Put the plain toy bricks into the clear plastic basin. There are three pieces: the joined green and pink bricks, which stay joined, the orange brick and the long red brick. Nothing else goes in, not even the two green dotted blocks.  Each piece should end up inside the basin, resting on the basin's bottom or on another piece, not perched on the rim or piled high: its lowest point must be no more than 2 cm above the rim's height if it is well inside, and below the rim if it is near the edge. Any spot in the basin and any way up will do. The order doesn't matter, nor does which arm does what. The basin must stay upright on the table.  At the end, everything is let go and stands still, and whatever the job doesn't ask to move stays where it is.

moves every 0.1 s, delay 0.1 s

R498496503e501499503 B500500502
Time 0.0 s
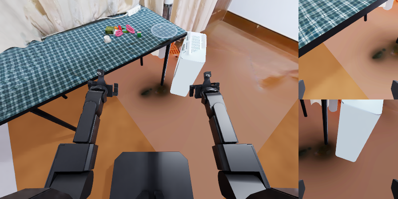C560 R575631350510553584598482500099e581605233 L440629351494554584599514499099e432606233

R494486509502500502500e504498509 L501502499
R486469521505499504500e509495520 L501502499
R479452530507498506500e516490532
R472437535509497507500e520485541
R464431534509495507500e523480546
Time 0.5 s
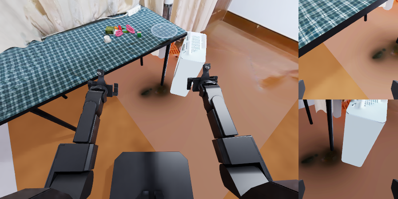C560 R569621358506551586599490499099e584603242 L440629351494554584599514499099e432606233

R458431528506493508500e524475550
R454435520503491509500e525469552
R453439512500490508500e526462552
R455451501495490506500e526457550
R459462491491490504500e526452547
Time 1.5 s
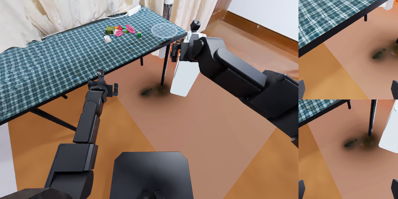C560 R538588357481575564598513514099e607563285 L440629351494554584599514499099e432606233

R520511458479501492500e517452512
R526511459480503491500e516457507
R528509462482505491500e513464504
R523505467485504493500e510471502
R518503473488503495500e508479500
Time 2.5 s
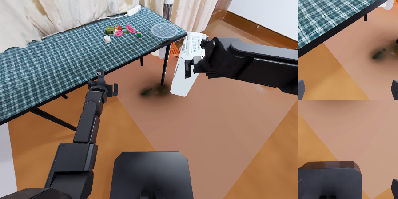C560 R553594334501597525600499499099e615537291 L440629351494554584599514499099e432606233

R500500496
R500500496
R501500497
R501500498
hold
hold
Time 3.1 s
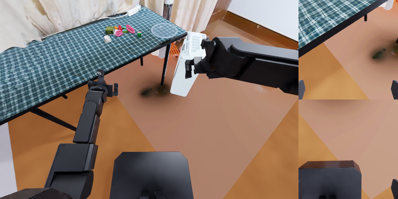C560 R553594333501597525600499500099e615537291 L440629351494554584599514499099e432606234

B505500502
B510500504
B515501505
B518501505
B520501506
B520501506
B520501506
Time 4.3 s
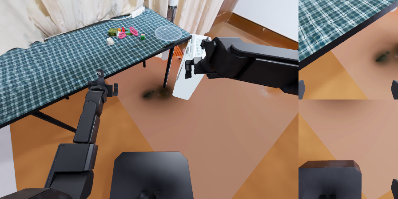C560 R553594333501597525600499500099e616537291 L440629351494554584599514499099e432606233

B521502505
B520503505
B520503506
B520503506
B520502506
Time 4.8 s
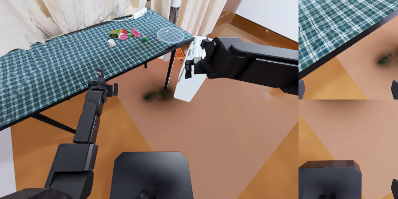C560 R553594333501597525600499500099e616537291 L440629351494554584599514499099e432606233

B520502506
B520502506
B520502506
B521502506
B521502506
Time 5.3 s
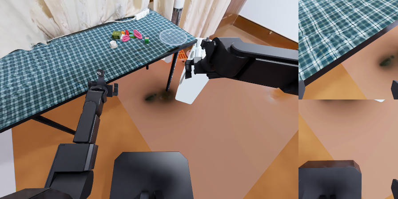C560 R553594333501597525600499500099e616537291 L440629351494554584599514499099e432606233

B521502505
B521503505
B520503506
B520503506
B520502506
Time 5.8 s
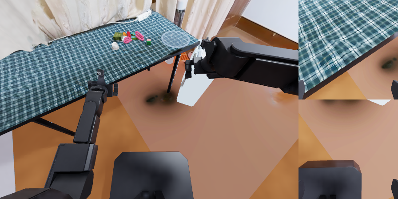C560 R553594333501597525600499500099e616537291 L440629351494554584599514499099e432606233

B520502506
B520502506
B520502506
B521502506
B521502506
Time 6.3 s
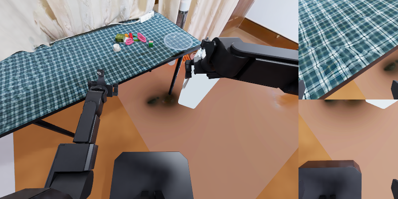C560 R553594333501597525600499500099e616537291 L440629351494554584599514499099e432606233

B521502505
B521502506
B520503506
B520503506
B520503506
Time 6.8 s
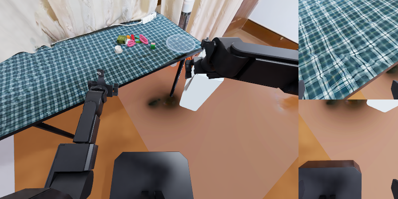C560 R553594333501597525600499500099e616537291 L440629351494554584599514499099e432606233

B520502505
B520502506
B521502506
B521502506
B521502506
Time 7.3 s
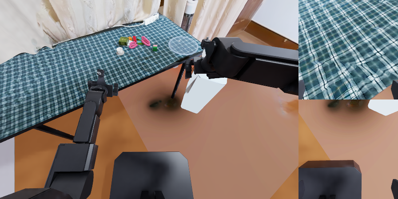C560 R553594333501597525600499500099e616537291 L440629351494554584599514499099e432606233

B521502506
B520502506
B520502505
B520502505
B520502506
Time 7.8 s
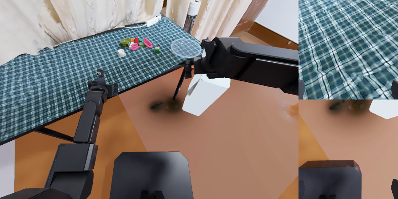C560 R553594333501597525600499500099e615537291 L440629351494554584599514499099e432606233

B520503506
B521503506
B521503506
B521502506
B521502506
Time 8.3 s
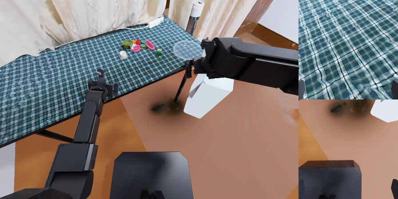C560 R553594333501597525600499500099e616537291 L440629351494554584599514499099e432606233

B520502506
B520502506
B520502506
B520502506
B521502506
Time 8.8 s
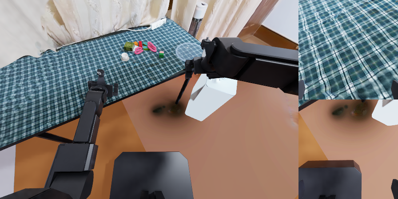C560 R553594333501597525600499500099e616537291 L440629351494554584599514499099e432606233

B521502506
B521502506
B521502505
B520502505
B520502506
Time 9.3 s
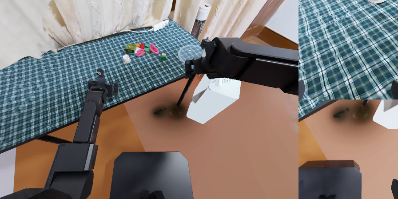C560 R553594333501597525600499500099e615537291 L440629351494554584599514499099e432606233

B520503506
B520503506
B521503506
B521502506
B521502506
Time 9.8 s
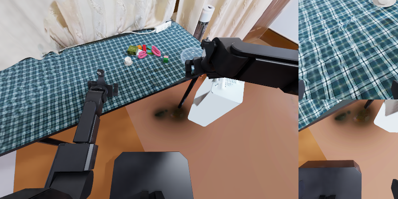C560 R553594333501597525600499500099e616537291 L440629351494554584599514499099e432606233

B521502506
B520502506
B520502505
B520502505
B520502506
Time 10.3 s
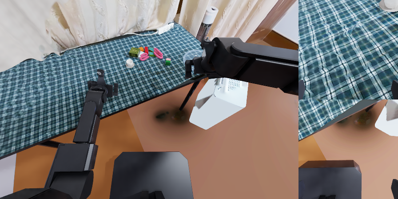C560 R553594333501597525600499500099e615537291 L440629351494554584599514499099e432606233

B521502506
B521502506
B521502506
B521502506
B521502506
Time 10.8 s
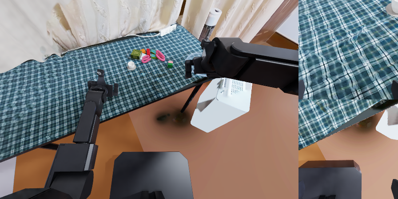C560 R553594333501597525600499500099e616537291 L440629351494554584599514499099e432606233

B520502506
B520502506
B520502506
B520502505
B521502505
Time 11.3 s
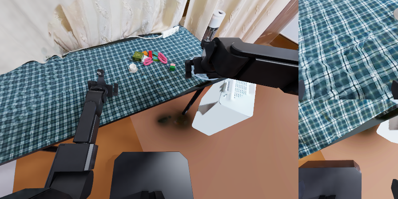C560 R553594333501597525600499500099e616537291 L440629351494554584599514499099e432606233

B521502506
B521502506
B521502506
B521502506
B521502506
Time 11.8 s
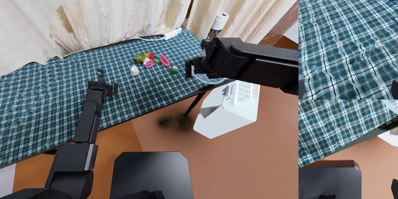C560 R553594333501597525600499500099e616537291 L440629351494554584599514499099e432606233

B520502506
B520502506
B520502505
B520502505
B521502506
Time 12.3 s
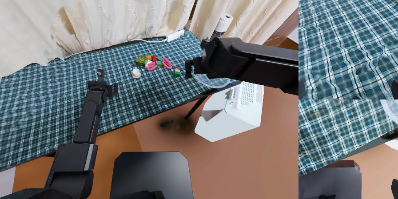C560 R553594333501597525600499500099e615537291 L440629351494554584599514499099e432606233

B521502506
B521502506
B521503506
B521503506
B521502506
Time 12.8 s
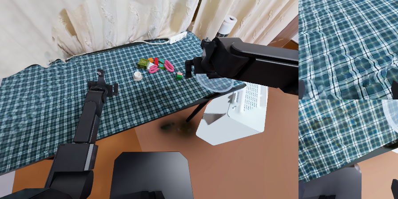C560 R553594333501597525600499500099e616537291 L440629351494554584599514499099e432606233

B521502506
B521502506
B520502505
B520502505
B520502506
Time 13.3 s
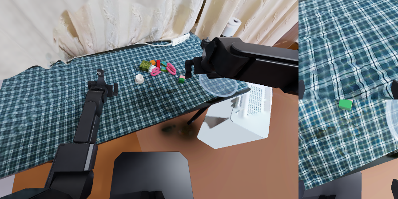C560 R553594333501597525600499500099e615537291 L440629351494554584599514499099e432606233

B520502506
B521502506
B521502506
B521502506
B521502506
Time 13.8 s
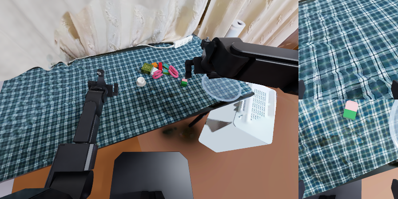C560 R553594333501597525600499500099e616537291 L440629351494554584599514499099e432606233

B521502506
B521502506
B521502506
B520502506
B520502506
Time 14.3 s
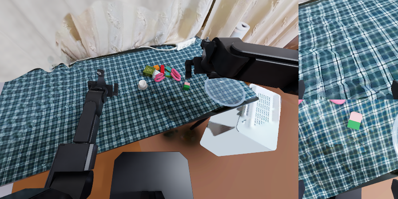C560 R553594333501597525600499500099e616537291 L440629351494554584599514499099e432606233

B520502506
B521502506
B521502506
B521502505
B521502505
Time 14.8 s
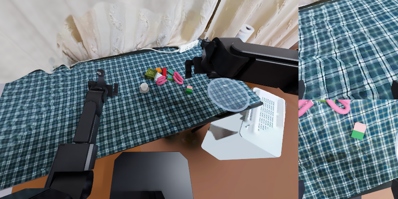C560 R553594333501597525600499500099e616537291 L440629351494554584599514499099e432606233

B521502506
B521502506
B521502506
B520502506
B520502506
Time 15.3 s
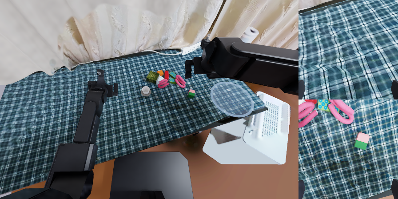C560 R553594333501597525600499500099e616537291 L440629351494554584599514499099e432606233

B520502506
B521502506
B521502506
B521502506
B521502506
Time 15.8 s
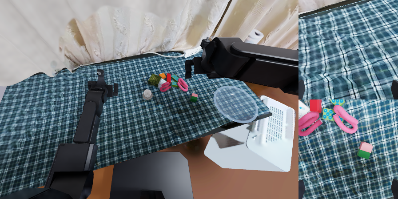C560 R553594333501597525600499500099e616537291 L440629351494554584599514499099e432606233

B521502505
B521502505
B521502506
B520502506
B520501506
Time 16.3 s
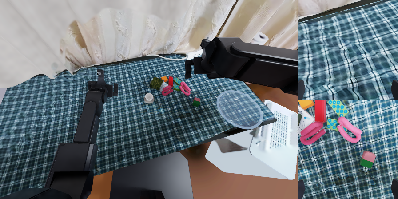C560 R553594333501597525600499500099e616537291 L440629351494554584599514499099e432606233

B520501506
B521501506
B521502506
B521502506
B521502506
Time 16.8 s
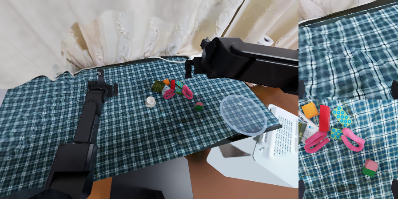C560 R553594333501597525600499500099e616537291 L440629351494554584599514499099e432606233

B521502506
B521502505
B521502505
B521502506
B521502506
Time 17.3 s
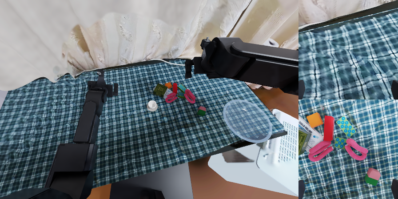C560 R553594333501597525600499500099e615537291 L440629351494554584599514499099e432606233

B521502506
B520502506
B520502506
B520502506
B521502506
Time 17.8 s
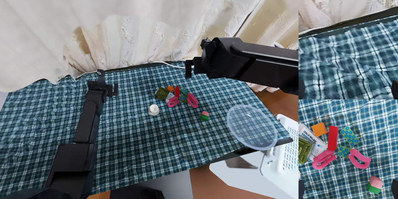C560 R553594333501597525600499500099e616537291 L440629351494554584599514499099e432606233

B516501504
B511501502
B506501501
hold
hold
